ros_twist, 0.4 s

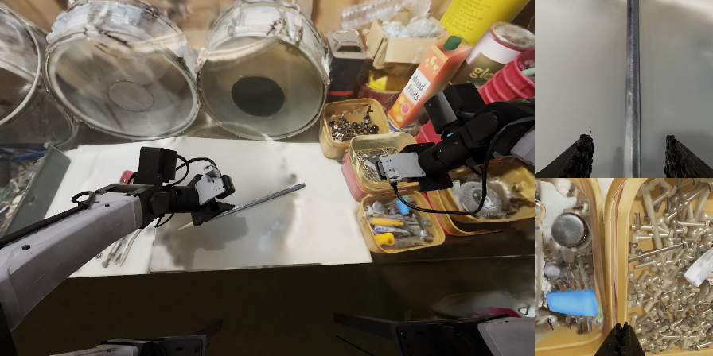R 338 -269 137, 17 1 -99, 98 9 17, 2. L 326 161 80, 25 -70 -67, -95 -31 -3, 40. Camera 102 81 593, 48 -4 -87, -5 -100 2

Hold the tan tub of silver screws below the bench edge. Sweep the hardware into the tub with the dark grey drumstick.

right_twist: {linear: {x: -0.002, y: 0.000, z: -0.031}, angular: {x: 0.00, y: 0.00, z: 0.00}}
right_gripper: {position: 0.000}
left_twist: {linear: {x: -0.012, y: -0.009, z: 0.096}, angular: {x: 0.04, y: 0.01, z: 0.00}}
left_gripper: {position: 0.040}
